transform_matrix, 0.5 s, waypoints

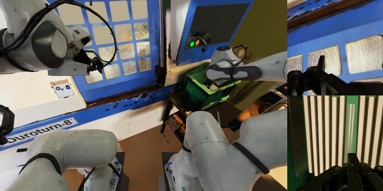R 536 -538 129, 11 -25 -96, -40 88 -27, 0. L 349 262 399, 46 -2 -89, 0 100 -2, 88. Camera -107 -4 700, 69 0 -72, 0 -100 0
right matrix: -0.912 -0.395 0.110 0.536 -0.410 0.878 -0.246 -0.538 0.000 -0.269 -0.963 0.129; gripper: 0.000
left matrix: -0.885 -0.001 0.465 0.349 -0.011 1.000 -0.019 0.262 -0.465 -0.022 -0.885 0.399; gripper: 0.088

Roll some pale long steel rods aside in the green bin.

right matrix: -0.916 -0.392 0.089 0.530 -0.402 0.883 -0.243 -0.548 0.017 -0.258 -0.966 0.123
